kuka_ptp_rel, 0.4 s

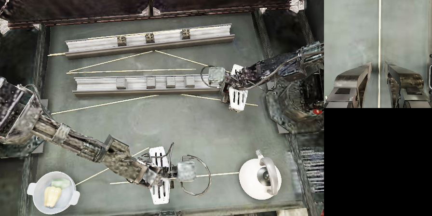R joints -10 -15 63 -3 22 6, 46 -224 26, 7 31 -95, -97 24 1, 21. L joints -26 29 4 16 37 -39, -202 -18 19, 0 -39 -92, -100 -1 0, 21. Camera -283 11 831, 36 -2 -93, -8 -100 0

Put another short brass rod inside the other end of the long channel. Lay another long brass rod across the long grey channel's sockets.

R: PTP_REL {A1 -0.14, A2 0.36, A3 0.18, A4 -0.25, A5 -0.72, A6 0.22}
R: GRIP(21.0)
L: PTP_REL {A1 0.07, A2 0.23, A3 0.02, A4 0.06, A5 -0.24, A6 -0.03}
L: GRIP(21.5)
